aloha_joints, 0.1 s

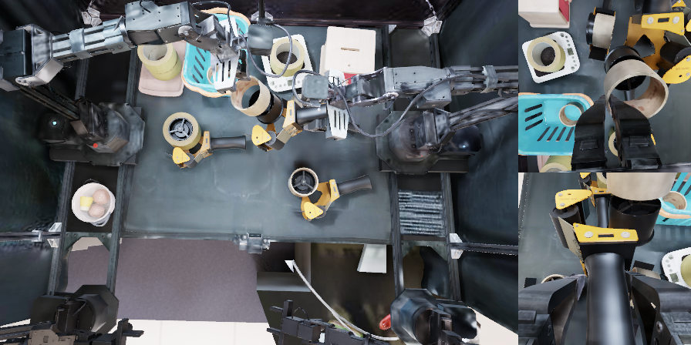R joints 2 -25 27 -2 52 4, -12 -115 260, 0 58 -82, 100 0 0, 43. L joints 11 -2 -5 -5 69 11, 70 33 299, 1 -46 -89, -100 -1 -1, 4. Camera -280 -4 959, 18 0 -98, 3 -100 0
[0.198, -0.032, -0.090, -0.084, 1.213, 0.185, 0.06, 0.034, -0.438, 0.472, -0.037, 0.899, 0.068, 0.66]

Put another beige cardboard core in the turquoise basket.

[0.201, -0.051, -0.110, -0.087, 1.226, 0.189, 0.00, 0.034, -0.438, 0.472, -0.037, 0.898, 0.068, 0.51]
